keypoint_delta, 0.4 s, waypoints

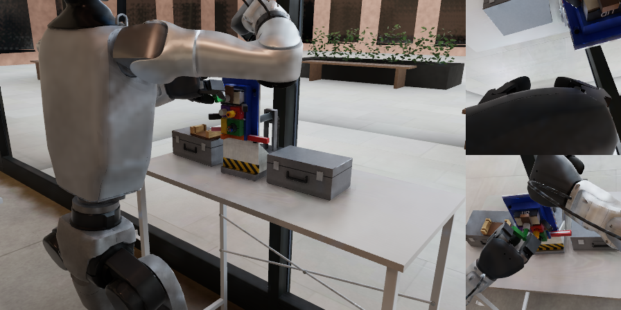R 79 37 914, 50 71 49, -60 -12 79, 31, tips -25 67 129, -26 106 126, -56 47 56. L -38 154 942, 67 43 60, 74 -36 -56, 27, tips 11 61 125, 9 94 130, 44 34 51. Camera 381, 0 30 95, 100 0 0

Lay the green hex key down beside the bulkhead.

R499501500506498495498498504t500501500i500499500 L501503502497504503503501497t500500500i500500500
